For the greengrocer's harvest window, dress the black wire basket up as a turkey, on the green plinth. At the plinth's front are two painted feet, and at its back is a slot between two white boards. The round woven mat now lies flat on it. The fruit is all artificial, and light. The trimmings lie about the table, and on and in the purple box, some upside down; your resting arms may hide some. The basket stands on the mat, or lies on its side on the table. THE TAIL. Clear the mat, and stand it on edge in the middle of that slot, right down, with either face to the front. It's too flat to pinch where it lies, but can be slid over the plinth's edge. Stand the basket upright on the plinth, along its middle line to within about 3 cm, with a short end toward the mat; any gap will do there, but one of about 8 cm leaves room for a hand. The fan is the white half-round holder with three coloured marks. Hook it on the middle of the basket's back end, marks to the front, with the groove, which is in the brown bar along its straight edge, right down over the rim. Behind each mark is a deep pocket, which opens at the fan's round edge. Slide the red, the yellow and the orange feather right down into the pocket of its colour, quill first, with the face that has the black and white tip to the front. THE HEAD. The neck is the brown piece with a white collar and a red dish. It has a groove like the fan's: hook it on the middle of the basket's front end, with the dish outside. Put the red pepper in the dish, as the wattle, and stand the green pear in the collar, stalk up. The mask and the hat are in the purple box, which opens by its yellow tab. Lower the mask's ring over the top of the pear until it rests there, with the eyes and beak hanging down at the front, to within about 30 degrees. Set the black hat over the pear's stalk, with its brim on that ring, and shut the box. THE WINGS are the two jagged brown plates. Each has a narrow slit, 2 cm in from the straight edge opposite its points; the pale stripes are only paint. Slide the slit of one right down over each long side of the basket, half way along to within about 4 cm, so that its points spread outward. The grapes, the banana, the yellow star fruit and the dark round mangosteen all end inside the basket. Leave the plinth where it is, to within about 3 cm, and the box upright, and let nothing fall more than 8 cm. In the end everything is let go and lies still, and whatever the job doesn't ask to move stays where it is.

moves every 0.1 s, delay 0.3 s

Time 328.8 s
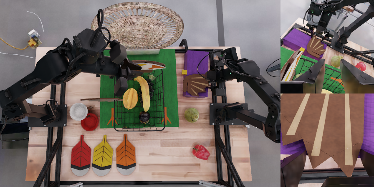C582 R595714296477597500501500600066 L504630287588547500519464409018

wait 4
R499496502502499498490
R496483505507497494490
R491464510514494491490
R487446511521493489490
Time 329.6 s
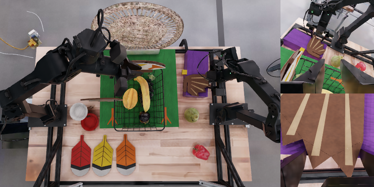C582 R595713296477597500501500600066 L504630287588547500519464409018

R485432507526492490490
R487422500530494493490
R491420493530495498490
R498426488526497503490
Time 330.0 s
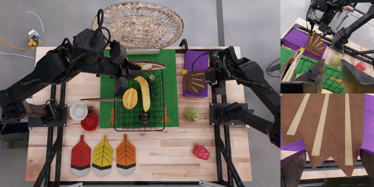C582 R590694300490596525488474596066 L504630287588547500519464409018

R502442489520498505490
R503464491512499504490
R502486496505500502490
R501497499
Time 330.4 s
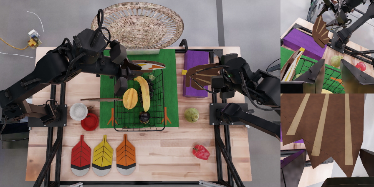C582 R588668298487583554483444581066 L504630287588547500519464409018

hold
hold
hold
R497498503502500500490
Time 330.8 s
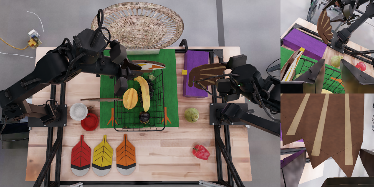C582 R588662296485578560484438577066 L504630287588547500519464409018

R487495508505500501490
R472490514510500503490
R458484515514500507490
R446481512517500510490
R438478504518500513490
R436478494517500516490
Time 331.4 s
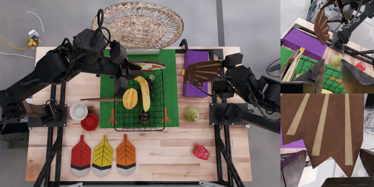C582 R581659299482572568485430570066 L504630287588547500519464409018

R439478483515500518490
R445481475513499518490
R454485471510499517490
R467489474506499514490
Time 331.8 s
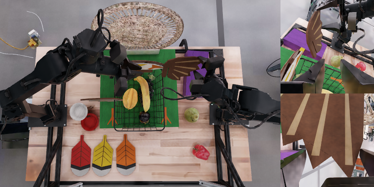C582 R556651299470549582500414551066 L504630287588547500519464409018

R481493483503500509490
R493497493501500504490
hold
hold
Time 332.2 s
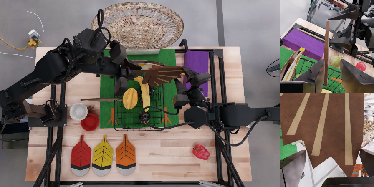C582 R539646289460530587518410540066 L504630287588547500519464409018

hold
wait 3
L509505501501500500514
L516510501501500500514
L514507500501501500509
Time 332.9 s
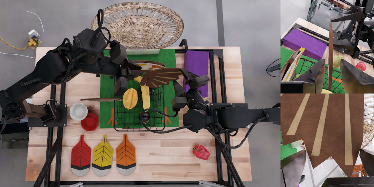C582 R538645288460529587520410539066 L504630287588547500519464409018

L512505500
L511504500
L511505500
L508503500
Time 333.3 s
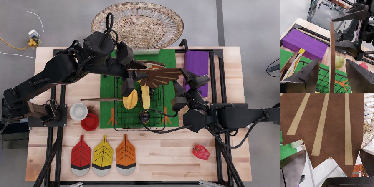C582 R538645288460529587520410539066 L509633287588548500519465408032

L507502500
L506502500
L505502500
L504502500
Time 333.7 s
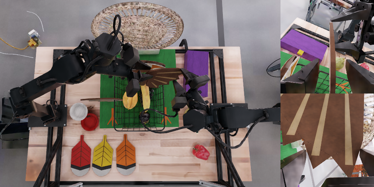C582 R538645288460529587520410539066 L513635287588548499518465408032

L505501500
L505502499
L503501500
hold
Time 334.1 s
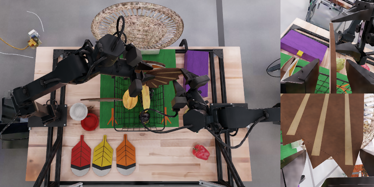C582 R538645288460529587520410539066 L515636287588548499518465408032

hold
hold
hold
hold
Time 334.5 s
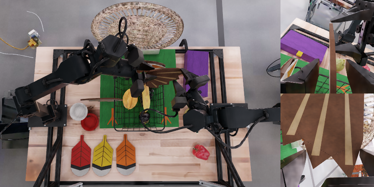C582 R538645288460529587520410539066 L516637287588548499518465408032

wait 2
L500500501500500499469
L501500501500500499469
L500500500500500500481
L500498499500500500495
L500499500500500500495
hold
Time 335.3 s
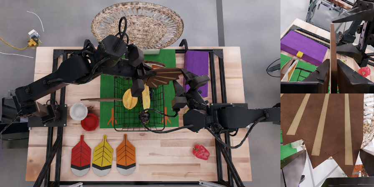C582 R538645288460529587520410539066 L516637287588547499518465408006

hold
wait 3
R500500500500500500515
R500500500500500500515
R500500500500500500513
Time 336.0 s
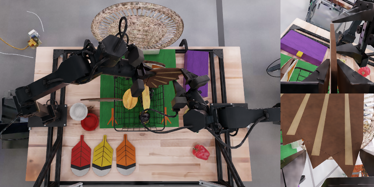C582 R538645288460529587520410539066 L516637287588547499518465408006

hold
hold
hold
hold
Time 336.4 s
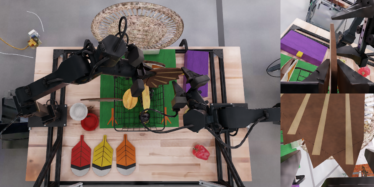C582 R538645288460529587520410539079 L516637287588547500518465408006

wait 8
R502499494
R505497489
R506495486
R506496487
R505495487
R504496489
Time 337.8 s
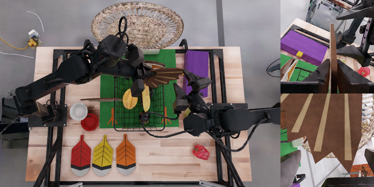C582 R540644285460529587520410539079 L516637287588547500518465408006

R505497489499499500500
R505498487498499501500
R506498486497498502500
R505498488497498501500
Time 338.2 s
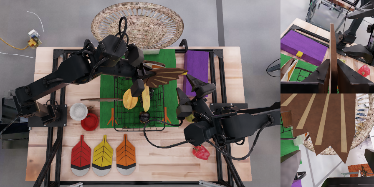C582 R542643280460529587520410539079 L516637287588547500518465408006

R505501488493495503500
R504505487489492504500
R502505491492494503500
R502504492492494504500
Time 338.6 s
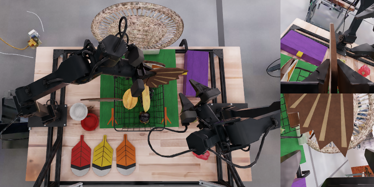C582 R545642275456532584520413544079 L516637287588547500518465408006

R504506489489492505500
R503504490490493504500
R503505489490493504500
R503506489489492505500
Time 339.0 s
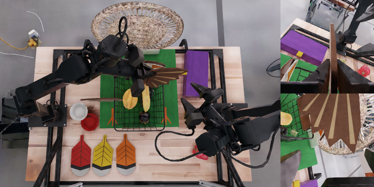C582 R546644271446541574521422559079 L516637287588547500518465408006

R503504490491493504500
R503503491491493504500
R504505488489492505500
R503505490491493504500
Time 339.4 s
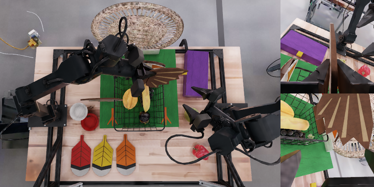C582 R547646268438546564519430569079 L516637287588547499518465408006

R502503493493495503500 L505501497502500499495
R502502494494495502500 L509500493504500497495
R503502493493495503500 L512502491505501497495
R503503492493495503500 L512503492505501498495
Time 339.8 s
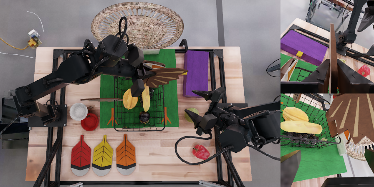C582 R549648264430551551516441579079 L517637286588547499518465408006

R502503494495496502500 L509501495504500498495
R502503495495496502500 L509503494504500499495
R502501494494496503500 L510504493505500499495
R502502493494495503500 L511505492505501499495
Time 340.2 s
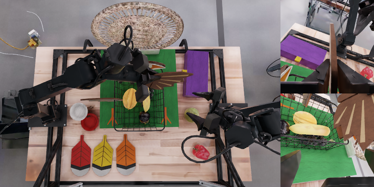C582 R550649262426552543513449585079 L521638283590544501516471406006

R502502493494495503500 L512505492505501499495
R502503494494495502500 L510505494504500499495
R502502494494496502500 L509505493504500499495
R502503493494496502500 L509507492505501499495
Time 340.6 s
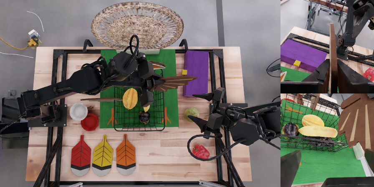C582 R551651259422553533509457590079 L526640280590543503514477404006

R502502493494495503500 L509508492505501499495
R503503493494495503500 L509508493505501499495
R502502494494495503500 L508507494505501499495
R502502494495496502500 L507507494504502499495
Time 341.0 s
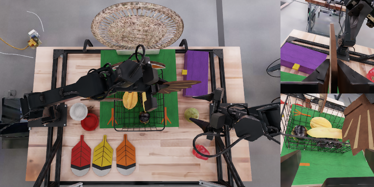C582 R552652257419553526506464593079 L529642277591542504513482402006

R502501495495496502500 L506508494504502500495
R502501494495496502500 L505507495504501500495
R502501496496497502500 L505507494503501500495
R501501495496497502500 L505507495503501499495
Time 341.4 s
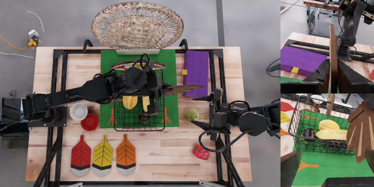C582 R553653255416552516501473596079 L532646274591541505510489401006

R501501497497498502500 L504505496502502499495
R501501496497497502500 L503505498502501500495
R501501497498498501500 L502503498502501500495
R501501497498498501500 L502503498
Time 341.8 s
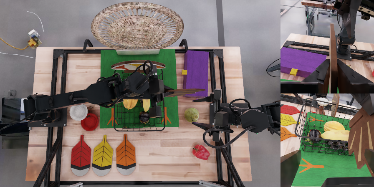C582 R553653253414551510498478598079 L534648272592540505508493401006

R501500498 L503505498502501500495
R501500499498499501500 L503504497
R501500498 L502504498502501499495
R501500498499499501500 L501504499
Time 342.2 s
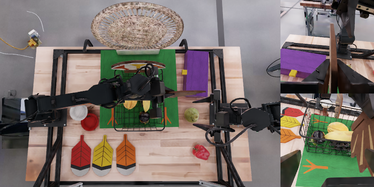C582 R554654252413550506496481598079 L535650271592540504506495400006

R500500498498498501500 L502504498502501500495
R500500498 L502503498
R501500498498499500500 L502503498502501499495
R501499498 L502504499
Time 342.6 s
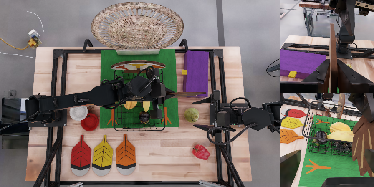C582 R554654252413549504495483598079 L536652270592539504505497400006

R500500499499499501500 L502504498501501500495
R500500498498498501500 L501503498502502500495
R501500499 L502504498
L501502499
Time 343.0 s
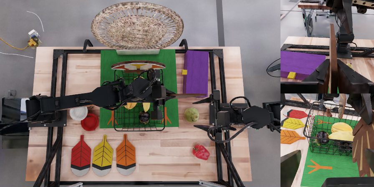C582 R554655251413549502494485599079 L537653269592539503504499400006

hold
hold
hold
hold
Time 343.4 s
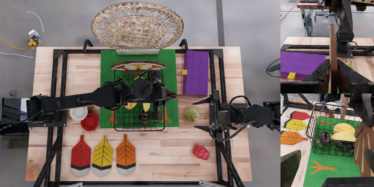C582 R554654251412548500493487599079 L537654269592539502502501400006

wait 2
L500506500
L499512500
L498517500
L497517500
L496517500
L496518501
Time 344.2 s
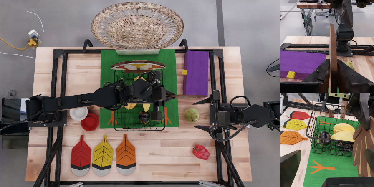C582 R554654251412548500493487599079 L537658269592539502502501400006

L498514501
L498510501
L498510500
L497513500
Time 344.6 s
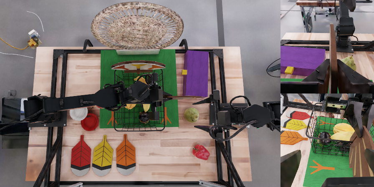C582 R554654251412548500493487599079 L535664269592539502502501400006

L498508499
L499506500
L499506501
L499506500
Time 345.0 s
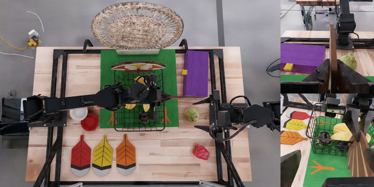C582 R554654251412548500493487599079 L535668269592539503502501400006

L499505500
L499506500
L498506500
L498505500
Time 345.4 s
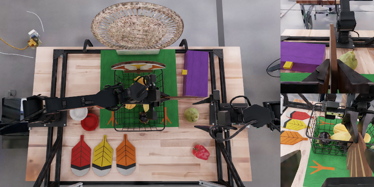C582 R554654251412548500493487599079 L534670269592539503502501400006

L499503500
L500503500
L500503500
L499502500
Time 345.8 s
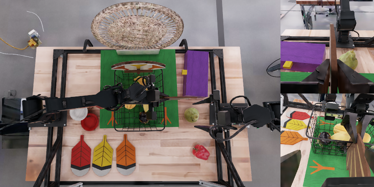C582 R554654251412548500493487599079 L534671269593538503502501400006

L500502500
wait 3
L500501500499500501527
L500501500500500501527
L500500500500500500521
L500497500500500499505
L500498500
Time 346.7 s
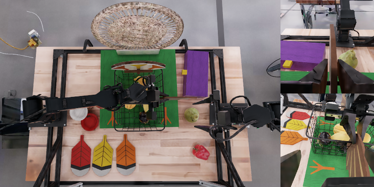C582 R554654251412548500493487599079 L534672269592539502502501400019

hold
hold
hold
hold
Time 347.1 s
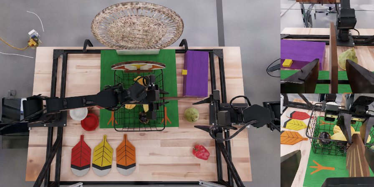C582 R554654251412548500493487599079 L534672269592539502502501400032

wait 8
L491495500
L471487501
L455484500
L461488499
L481496499
L496500500
hold
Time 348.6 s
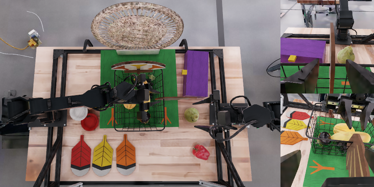C582 R554654251412548500493487599079 L520665269592539503503500400032

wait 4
L495500491502502502500
L483499471507509504500
L466497446514518505500
L448498429520525506500
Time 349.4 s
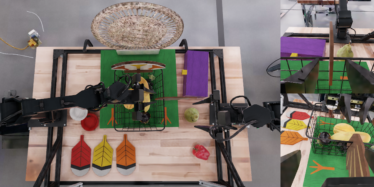C582 R554654251412548500493487599079 L519665268592539502502501400032

L434502424523530506500
L427506431523531505500
L429510445522530504500
L440509460517524502500
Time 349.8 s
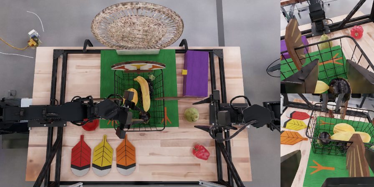C582 R554654251412548500493487599079 L500664241586549483468523408032

L462506478511516501500
L484503493504506500500
L497500500
hold
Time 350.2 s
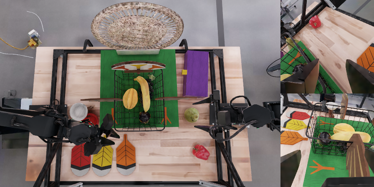C582 R554654251412548500493487599079 L478667225575558469440540430032

hold
hold
L492514495503504504500
L469553486511513515500
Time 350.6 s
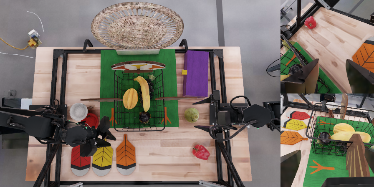C582 R554654251412548500493487599079 L476668224574558467438541433032

L435594480520525528500
L403614485526535536500
L388605499526538538500
L395579511521535533500
L428545513513524522500
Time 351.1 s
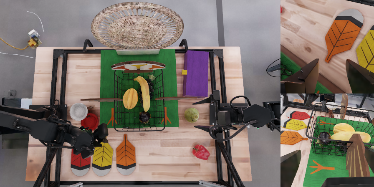C582 R554654251412548500493487599079 L458692218548580465416532457032

L469517507506510509500
L494503502
hold
hold
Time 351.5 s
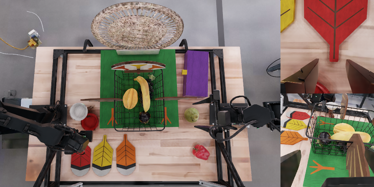C582 R554654251412548500493487599079 L423718221499597478400499501032

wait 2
L501509497499500500508
L501515495499499499508
L500517495499500500506
L500513495
